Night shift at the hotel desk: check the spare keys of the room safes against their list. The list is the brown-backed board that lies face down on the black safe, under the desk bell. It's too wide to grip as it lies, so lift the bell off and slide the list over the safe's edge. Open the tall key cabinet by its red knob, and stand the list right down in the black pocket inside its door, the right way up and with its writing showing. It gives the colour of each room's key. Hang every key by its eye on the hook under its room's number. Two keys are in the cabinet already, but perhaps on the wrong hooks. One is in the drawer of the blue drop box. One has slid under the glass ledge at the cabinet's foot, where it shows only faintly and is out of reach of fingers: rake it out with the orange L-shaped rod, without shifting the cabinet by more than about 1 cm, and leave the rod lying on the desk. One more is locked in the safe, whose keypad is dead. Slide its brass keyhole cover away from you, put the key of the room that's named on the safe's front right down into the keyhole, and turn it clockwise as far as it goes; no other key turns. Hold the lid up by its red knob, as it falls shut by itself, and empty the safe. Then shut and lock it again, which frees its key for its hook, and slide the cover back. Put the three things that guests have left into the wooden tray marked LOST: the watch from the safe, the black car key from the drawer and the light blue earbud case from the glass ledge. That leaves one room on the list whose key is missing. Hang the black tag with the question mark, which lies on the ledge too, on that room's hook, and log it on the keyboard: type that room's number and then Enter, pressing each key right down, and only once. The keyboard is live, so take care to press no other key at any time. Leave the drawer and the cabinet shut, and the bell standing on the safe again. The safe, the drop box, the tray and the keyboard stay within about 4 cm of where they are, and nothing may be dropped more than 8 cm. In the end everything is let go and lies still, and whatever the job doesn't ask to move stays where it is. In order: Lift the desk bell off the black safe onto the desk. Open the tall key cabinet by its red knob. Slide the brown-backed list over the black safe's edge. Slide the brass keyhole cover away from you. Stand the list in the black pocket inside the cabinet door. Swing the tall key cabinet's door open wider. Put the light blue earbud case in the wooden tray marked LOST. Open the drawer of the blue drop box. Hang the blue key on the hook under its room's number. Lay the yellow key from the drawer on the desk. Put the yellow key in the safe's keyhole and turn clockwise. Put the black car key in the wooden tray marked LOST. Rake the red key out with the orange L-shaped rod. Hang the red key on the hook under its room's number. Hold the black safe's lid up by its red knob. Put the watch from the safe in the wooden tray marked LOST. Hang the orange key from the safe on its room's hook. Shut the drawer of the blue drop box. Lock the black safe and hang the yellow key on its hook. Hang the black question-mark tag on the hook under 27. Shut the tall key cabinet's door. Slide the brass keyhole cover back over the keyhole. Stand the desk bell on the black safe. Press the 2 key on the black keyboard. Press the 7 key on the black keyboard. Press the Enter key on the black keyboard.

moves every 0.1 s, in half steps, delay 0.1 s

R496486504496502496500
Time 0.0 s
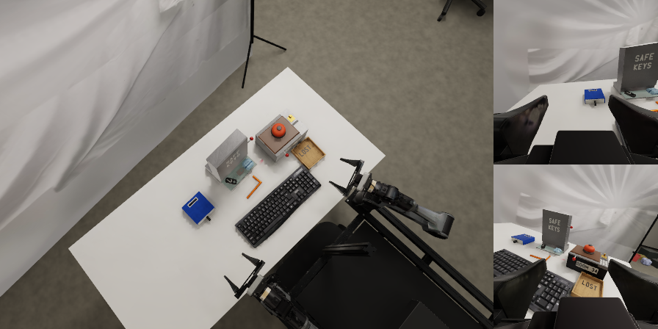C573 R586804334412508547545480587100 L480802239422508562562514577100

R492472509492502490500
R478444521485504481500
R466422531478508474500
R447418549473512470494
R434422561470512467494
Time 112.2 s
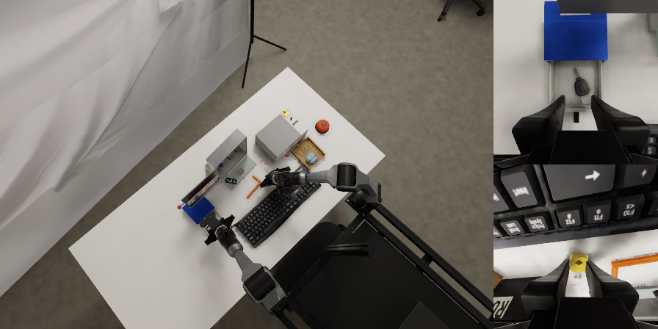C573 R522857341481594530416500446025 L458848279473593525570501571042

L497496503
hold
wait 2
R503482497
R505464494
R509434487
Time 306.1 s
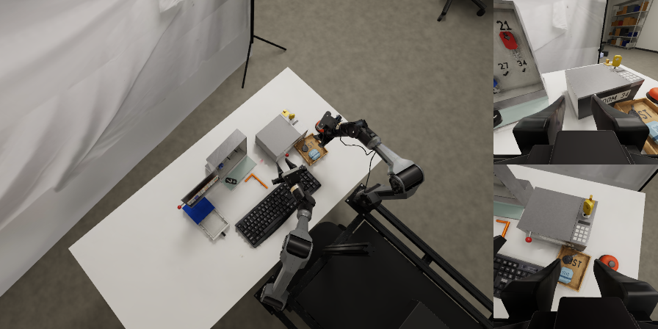C573 R574816381456585529554499584052 L532826350461528588592502540041

L552528496494516495500
L549530496493514496500
L542528495494512497500
L532520497496508499500
L519514503497506497500
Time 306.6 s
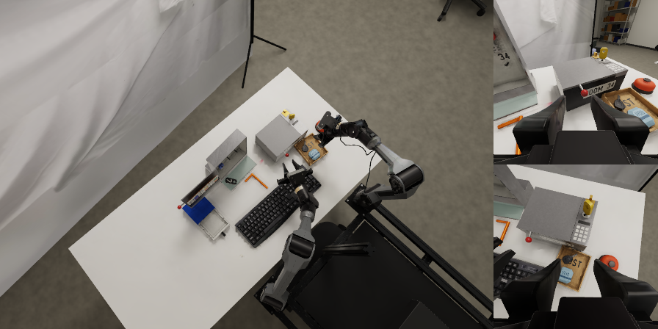C573 R574816381456585529554499584052 L540830350468532589594502533041

L510510509
L506508514
L504506517
L501508517
L499506516
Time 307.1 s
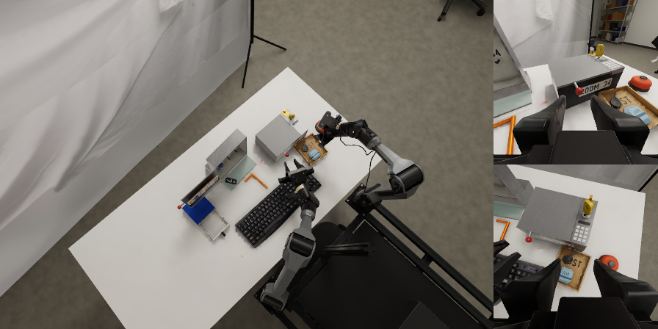C573 R574816381456585529554499584052 L541832352470533590595500531041

L500504508
L502502504
hold
hold
hold
hold
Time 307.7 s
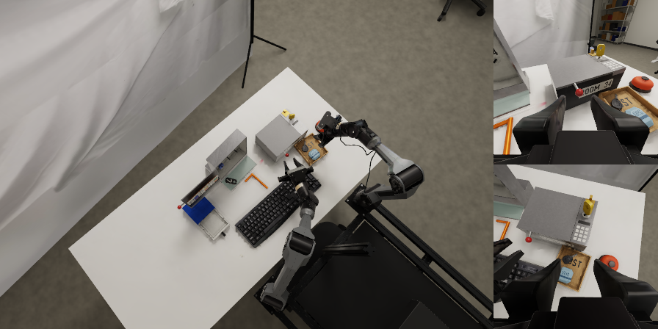C573 R574816381456585529554499584052 L541833353471533590595500531041

hold
hold
hold
L496506513
L493510526
L492510520
